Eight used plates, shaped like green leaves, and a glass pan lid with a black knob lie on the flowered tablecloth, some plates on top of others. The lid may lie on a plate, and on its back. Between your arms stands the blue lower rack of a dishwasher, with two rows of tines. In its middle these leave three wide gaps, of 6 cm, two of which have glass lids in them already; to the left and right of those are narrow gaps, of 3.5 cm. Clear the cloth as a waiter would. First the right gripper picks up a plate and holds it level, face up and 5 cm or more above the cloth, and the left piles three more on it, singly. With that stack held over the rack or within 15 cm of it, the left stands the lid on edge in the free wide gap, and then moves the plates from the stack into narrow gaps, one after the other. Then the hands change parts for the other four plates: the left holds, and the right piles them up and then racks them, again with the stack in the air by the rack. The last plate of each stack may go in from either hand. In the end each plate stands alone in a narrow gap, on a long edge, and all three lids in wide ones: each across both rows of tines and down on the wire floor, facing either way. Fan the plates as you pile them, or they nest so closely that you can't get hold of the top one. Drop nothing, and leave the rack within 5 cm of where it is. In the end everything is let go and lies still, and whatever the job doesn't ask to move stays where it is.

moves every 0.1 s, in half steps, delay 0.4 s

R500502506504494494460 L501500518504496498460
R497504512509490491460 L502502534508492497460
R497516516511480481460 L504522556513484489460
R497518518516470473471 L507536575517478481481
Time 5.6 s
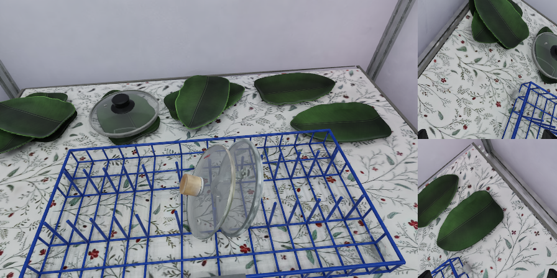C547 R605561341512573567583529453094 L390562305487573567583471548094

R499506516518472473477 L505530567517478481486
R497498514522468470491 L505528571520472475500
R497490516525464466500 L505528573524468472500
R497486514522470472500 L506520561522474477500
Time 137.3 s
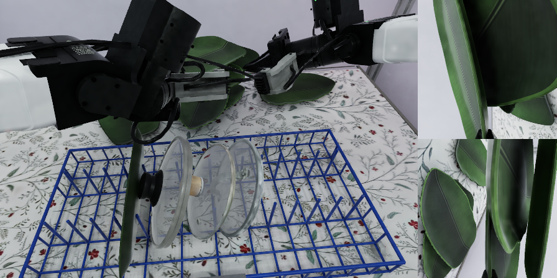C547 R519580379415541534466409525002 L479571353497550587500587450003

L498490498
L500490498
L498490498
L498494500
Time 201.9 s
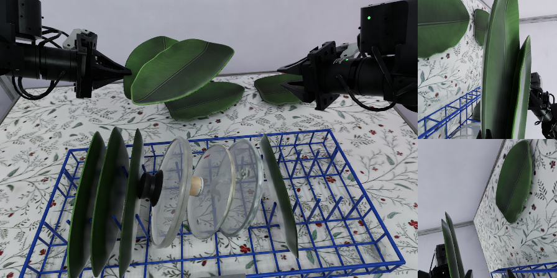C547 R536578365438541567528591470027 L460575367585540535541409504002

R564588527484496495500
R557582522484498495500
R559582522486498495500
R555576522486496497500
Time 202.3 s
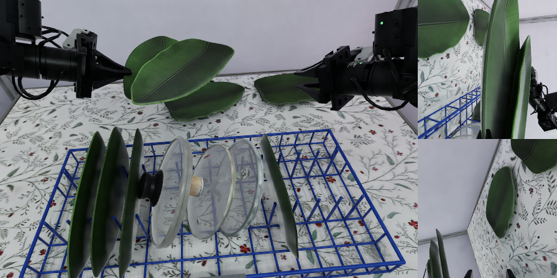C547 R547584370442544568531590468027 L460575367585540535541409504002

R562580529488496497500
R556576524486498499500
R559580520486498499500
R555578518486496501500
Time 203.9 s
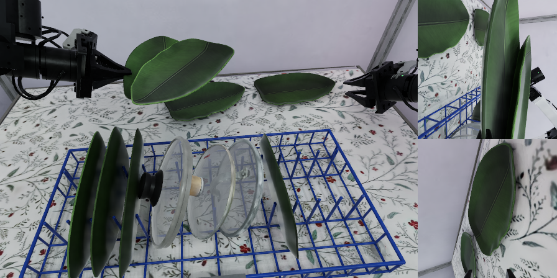C547 R587605390452549573533587463027 L460575367585540535541409504002

R488570497481492509500
R482568501481492509500
R484570501481494509500
R482570495479494509500
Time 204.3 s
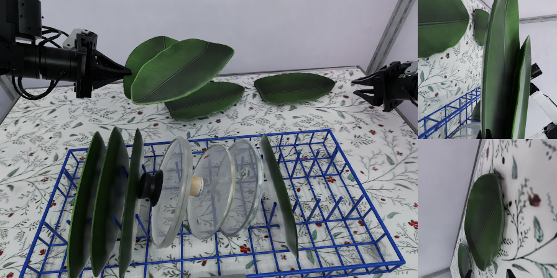C547 R594608395454549574533587463027 L460575367585540535541409504002

R480570495479494509500
R478570494479494509500
R476570496479494509500
R477570488479494509500
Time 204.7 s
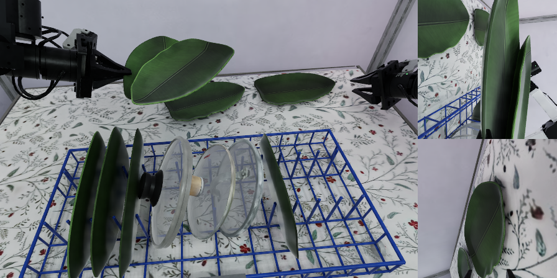C547 R595609399454548574533587464027 L460575367585540535541409504002

R481570485477496508500
R483568479477496508500
R485566479477496508500
R485566479479496509500
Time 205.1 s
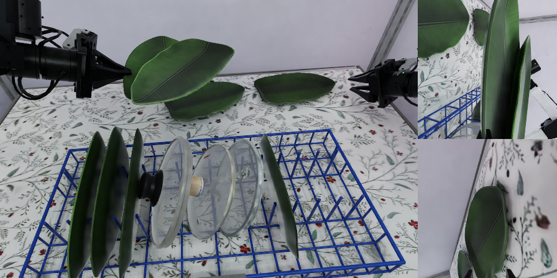C547 R595609401453548574533587465027 L460575367585540535541409504002

R485566479479496509500
R485562479479496509500
R487544483485496507500
R489516489492498505500
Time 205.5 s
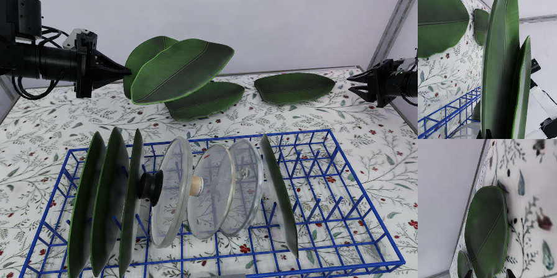C547 R594610401453548574534587464027 L460575367585540535541409504002

R492496497
R498490500
R500490502
R502490502
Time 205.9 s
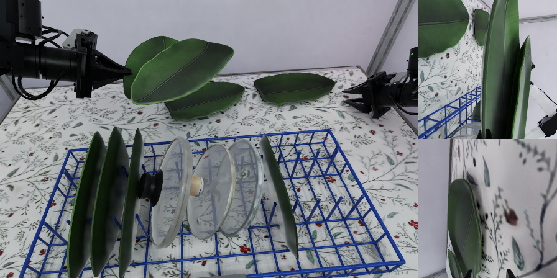C547 R593619399451554569531584457027 L460575367585540535541409504002

R502490502
R502490502
R502492502
R502492502
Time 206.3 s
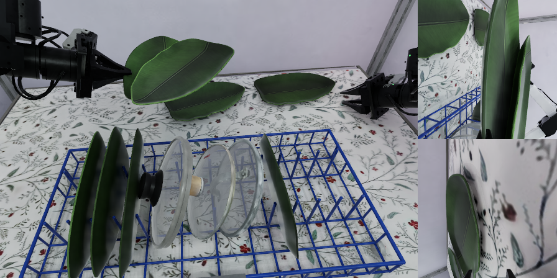C547 R592619398450554568530584456027 L460575367585539535541409504002

R502492502
R502492502
R495494510
R489496519
R480500531502498498500
R473506542
R473522542
R476548532492500497500
R487560515488502499500
R496556506488504499500
R504546502488504499500
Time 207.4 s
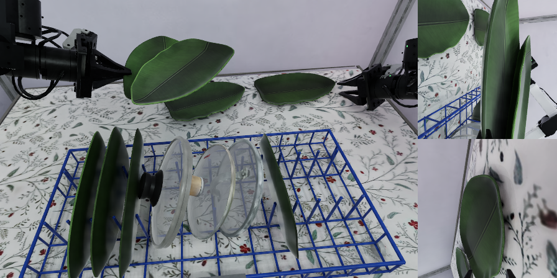C547 R589613403448550570532587462027 L460575367585539535541409504002

R506538502490504499500
R506538502492504497500
R504540502492504497500
R504540502492504497500
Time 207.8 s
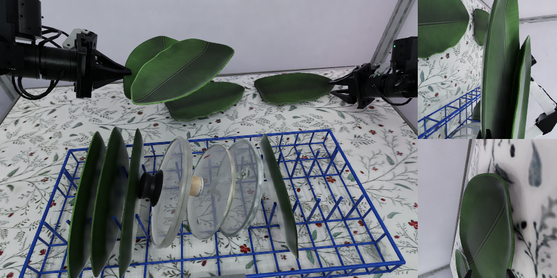C547 R585616406447550569532587461027 L460575367585539535541409504002

R504540502492504497500
R497544510490504497500
R493546518490504497500
R486548525490504497500
R482550523490504497500
R489544515490504497500
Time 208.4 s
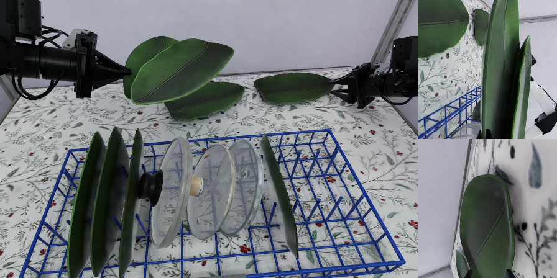C547 R585616407447550569531587461027 L460575367585539535541409504002

R495536508492504497500
R504532502492504497472
R508532501492504497472
R508532503492504497486
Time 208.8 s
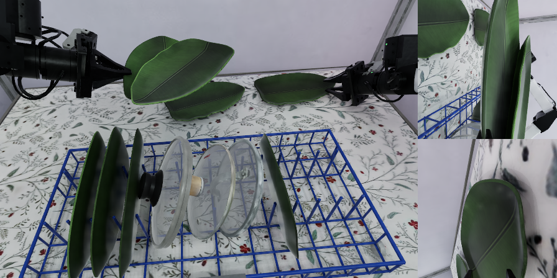C547 R582617411447550568532587461027 L460575367585539535541409504002

R508532503494504498500
R508530503494504498500
R508534501494504498500
R508530501494504498500
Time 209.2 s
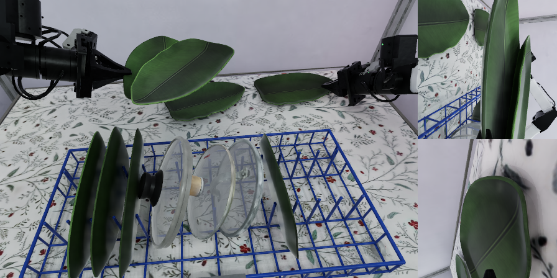C547 R582617411447551568532586461000 L460575367585539535541409504002

R506524500494504500500
R504484500506502504500
R504442502520498507500
R508428497525498512500
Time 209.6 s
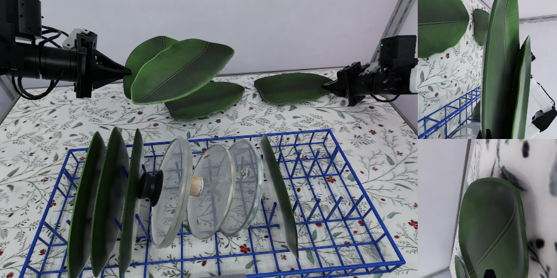C547 R582618411447551568532586460000 L460575367585539535541409504002

R511422485529496516500
R507440482519496511500
R509448493514498507500
R508450501512498503500
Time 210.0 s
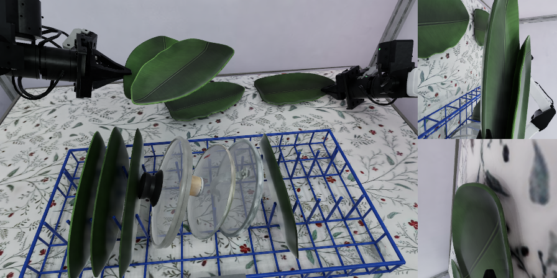C547 R582621411448551569530586460000 L460575367585539535541409504002

R502452498510498503500
R502452498510498503500
R502452498510498503500
R502452498512498503500
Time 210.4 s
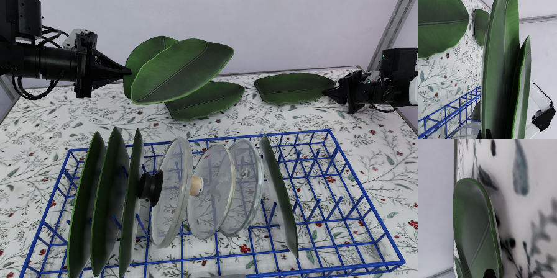C547 R583622409447548570527588461000 L460575367585539535541409504002

R502452498512498503500
R503442492506498502500
R501432486502498502500
R497408480
R492400469494500502500
R483394459490502501500
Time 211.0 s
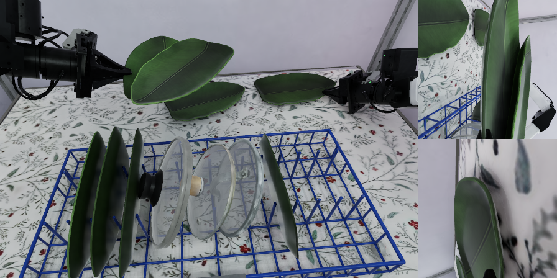C547 R583621409446547570526588462000 L460575367585539535541409504002

R473388452488502501500
R462390445488504499500
R452396442486504499500
R434410437486504497500
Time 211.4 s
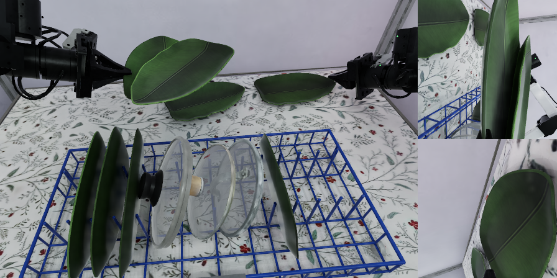C547 R583605408446543572526590465000 L460575367585539535541409504002

R427420435484506497500
R423434432484508497500
R421440430484510497500
R415450430486510497500
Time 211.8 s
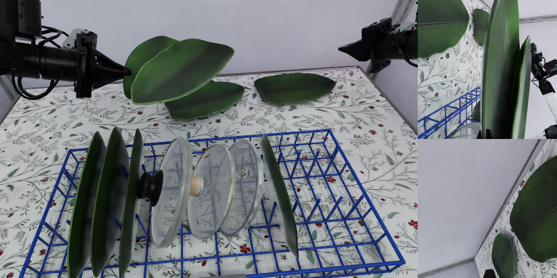C547 R579581402446541573525591467000 L460575367585539535541409504002

R411458429486512497500
R416476438488512497500
R426492445488512497500
R435502453488514495500
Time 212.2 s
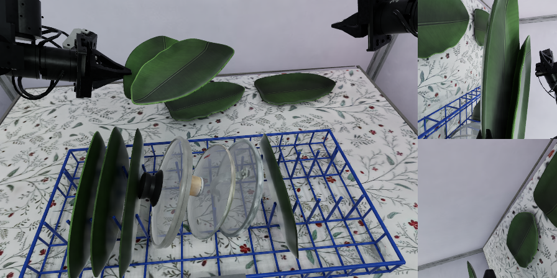C547 R564562391446541573525591468000 L460575367585539535541409504002

R462518473488514495500
R458518473490512495500
R452516468492512495500
R439512460494510496500
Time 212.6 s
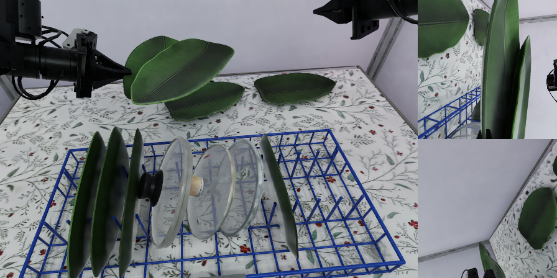C547 R550553382445540574524592468000 L460575367585539535541409504002

R446510466494508496500
R448510468496508496500
R450516470496512496500
R438520465496512496500
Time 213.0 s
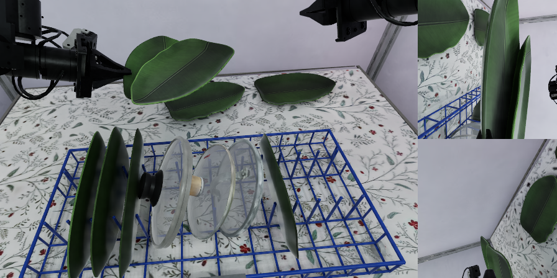C547 R540552376447542574523591466000 L460575367585539535541409504002

R448520470496510496500
R446520470498508498500
R450522474500510498500
R442524472500510498500
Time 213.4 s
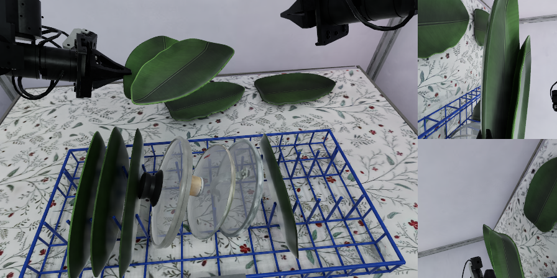C547 R530551370447541574523591465000 L460575367585539535541409504002

R444520474502508498500
R451524478500506498500
R467532490500508496500
R473540492498506494500
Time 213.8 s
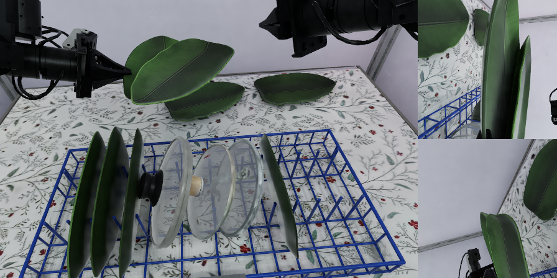C547 R522552365447542574523591465000 L460575367585539535541409504002

R473542492498504494500
R472544494496504494500
R478544498496504494500
R480544501496504494500
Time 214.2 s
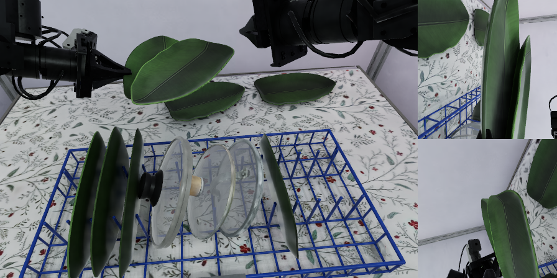C547 R514552360446540574522591466000 L460575367585539535541409504002

R480548501497504492500
R478550500495504492500
R478552498495504492500
R482554503495504492500
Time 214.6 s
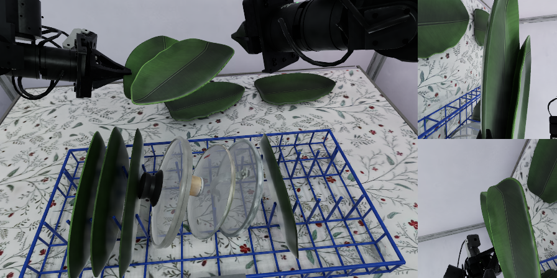C547 R511552358445540573522592467000 L460575367585539535541409504002

R487552507495504490500
R491552509495506490500
R491552509495506490500
R491552509495506490500
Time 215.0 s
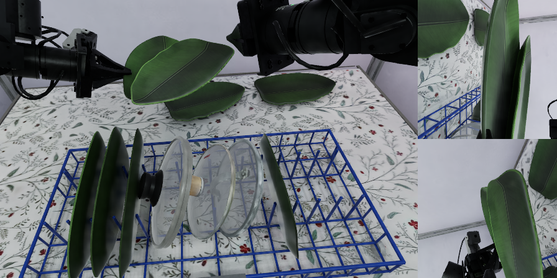C547 R508552356444539573522592467000 L460575367585539535541409504002

R491552509495506492500
R491550509495504492500
R495538508496502494500
R500518504
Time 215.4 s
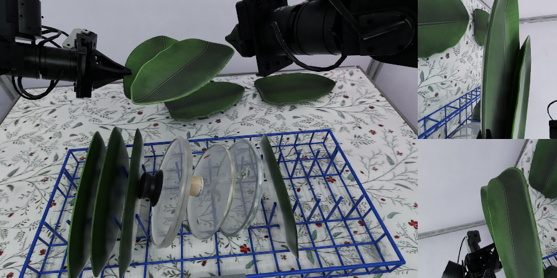C547 R508552356445539573522592467000 L460575367585539535541409504002

hold
R500490500
R500490500
R500492498
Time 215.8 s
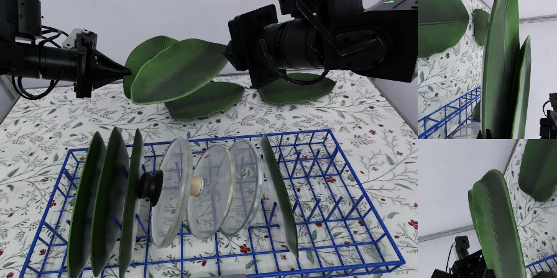C547 R507560357447544573525590464000 L460575367585539535541409504002

R500492498
R500494498
R500494498
R500494498
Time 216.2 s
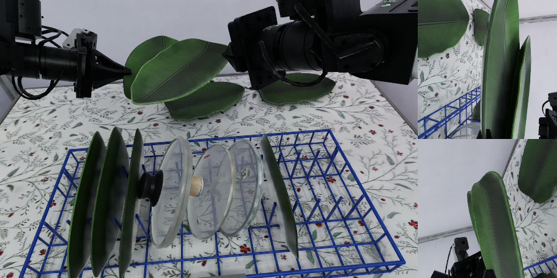C547 R507560357448543573525590464000 L460575367585539535541409504002

R500494498
R500494498
R514482501504496504527
R526472504506492506527
R549488514506490506521
R569498521508490505500
R570506525508492505500
R566516525508492503500
R559520522506490502500
R563522523506488500500
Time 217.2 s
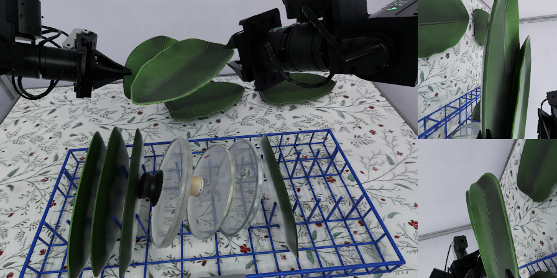C547 R510561358446543572525590465026 L460575367585539535541409504002

R551508520506490502500
R551510520506490500500
R547516517506490500500
R555532520504490498500
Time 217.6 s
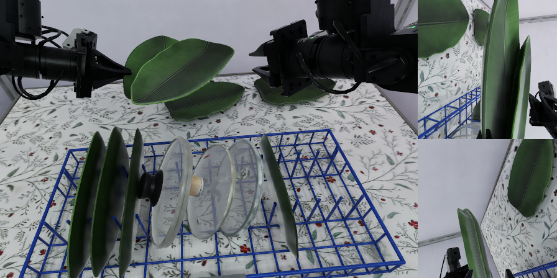C547 R522568362446544572525590464026 L460575367585539535541409504002

R551532520502492498500
R552534524502492498500
R552538524500492498500
R562554527498492498500
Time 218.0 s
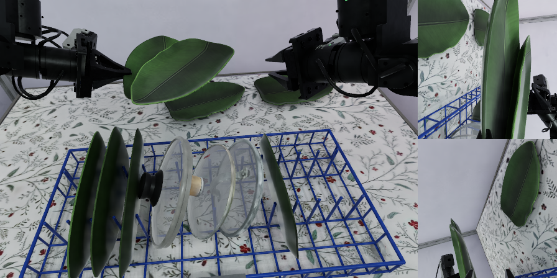C547 R530573366445545571526590464026 L460575367585539535541409504002

R556558524496492498500
R556566524494492496500
R554566524494490496500
R562566527496490496500
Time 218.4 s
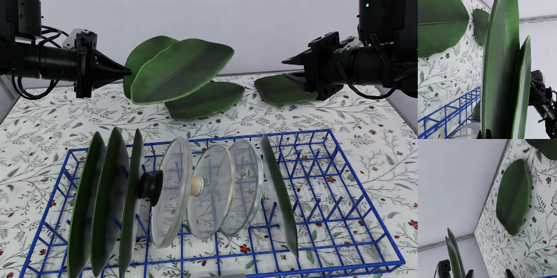C547 R540576369446544571527590465026 L460575367585539535541409504002

R555560522496492498500
R559560522496492498500
R557558522496490498500
R564560529496490498500
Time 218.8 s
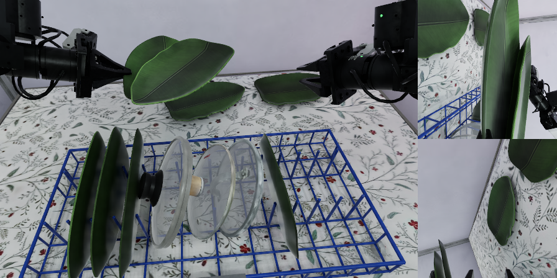C547 R549583373446546571528589464026 L460575367585539535541409504002

R558552526496492498500
R556548528498492498500
R552538530500490498500
R560538536500490498500
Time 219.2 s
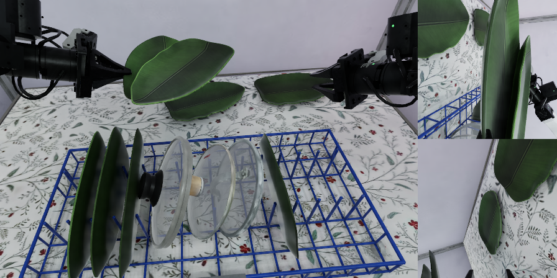C547 R559590377447548570530588462026 L460575367585539535541409504002

R556532534500492500500
R558536532500492500500
R556540528498492500500
R562546533498492500500
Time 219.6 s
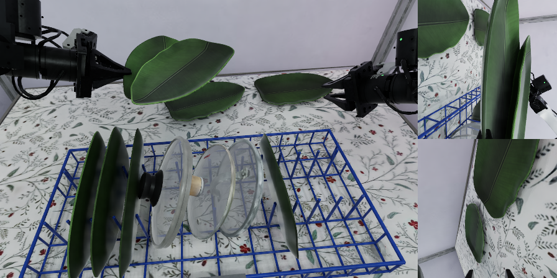C547 R569599380448552568532586459026 L460575367585539535541409504002

R556542526496494502500
R560542528496494502500
R556540528496494504500
R554536532498494504500
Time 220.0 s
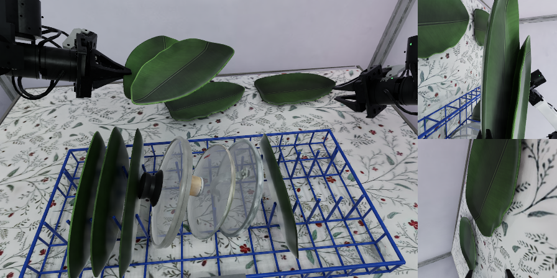C547 R578605385448552568533585459026 L460575367585539535541409504002

R552536528498496504500
R537530517496496504500
R515522519496496504500
R500516522498494504500
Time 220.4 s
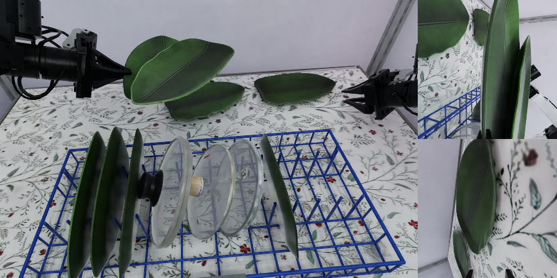C547 R588611390449553568533585458026 L460575367585539535541409504002

R492514526498494504500
R492516524498494504500
R493518520496496504500
R491518517496496504500
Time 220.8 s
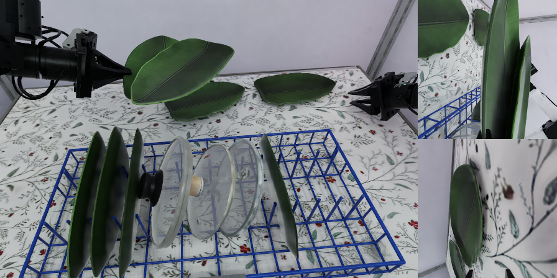C547 R594614393450553568532585457026 L460575367585539535541409504002

R489518517496496504500
R487518519496496504500
R487516515496496504500
R489514509496498504500
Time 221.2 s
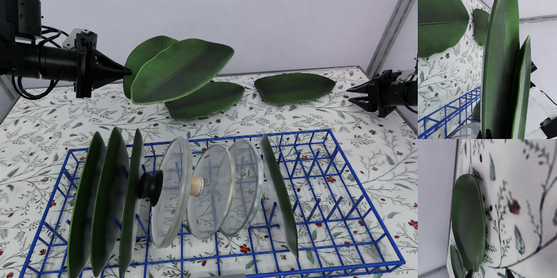C547 R594615397450553569533585459026 L460575367585539535541409504002

R492514503494498504500
R494512502494498504500
R494512502494498504500
R494512504494498504500
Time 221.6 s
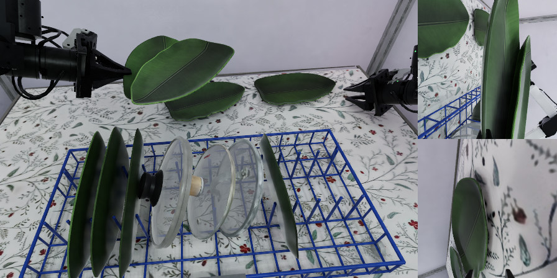C547 R593616399450552569533585460026 L460575367585539535541409504002

R494510502496498504500
R494510500
R496506498
R496500498
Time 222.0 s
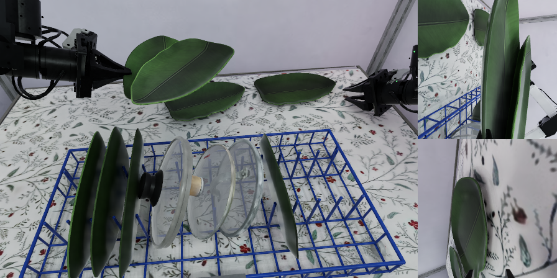C547 R593616399450553569533585459026 L460575367585539535541409504002

R496498498
R498496500
R498496500
R500496502
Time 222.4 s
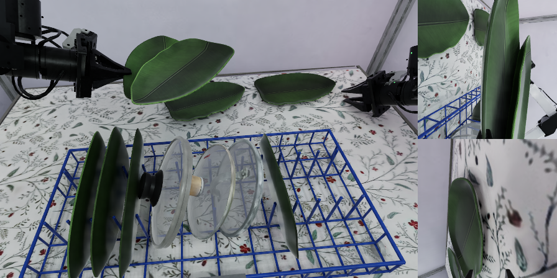C547 R593618399449554568533584457026 L460575367585539535541409504002

R500496502
R500496502
hold
hold
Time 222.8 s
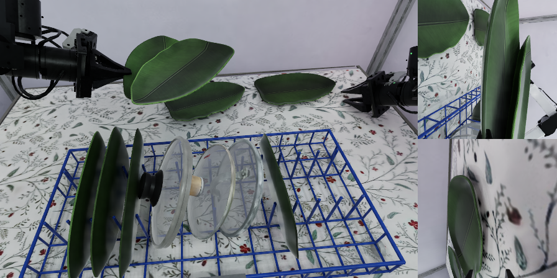C547 R592618399448553567532585457026 L460575367585539535541409504002

hold
R495500510500502500500
R489504515500504500500
R482508523
R480514523
R486518521498506498500
R495516518498508498500
R499512518498508498500
R501508520500506496500
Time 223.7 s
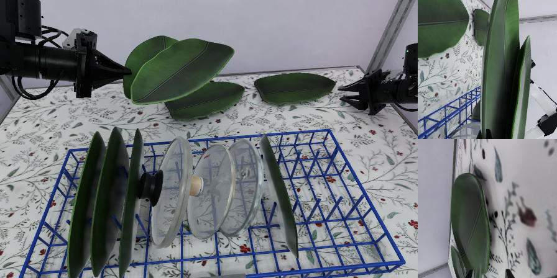C547 R589618401447552567531585458026 L460575367585539535541409504002

R498506522502506496500
R497508518500504496500
R501510510498504496500
R503510508498506496500
